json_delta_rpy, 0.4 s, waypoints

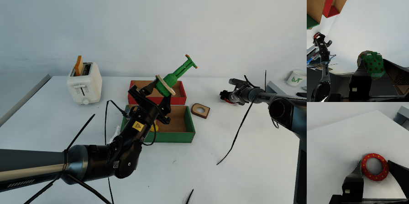R 590 -449 12, 63 -33 -70, -47 -88 -1, 70. L 327 0 278, 87 -45 20, 20 70 69, 52. Camera 15 32 512, 73 -2 -68, -1 -100 2

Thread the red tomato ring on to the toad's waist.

{"right": {"position": {"x": -0.8, "y": 0.4, "z": 63.3}, "rotation": {"roll": 0.3, "pitch": 0.0, "yaw": -0.4}, "grip": 0.61}, "left": {"rotation": {"roll": -0.1, "pitch": 0.0, "yaw": 0.1}, "grip": 0.12}}
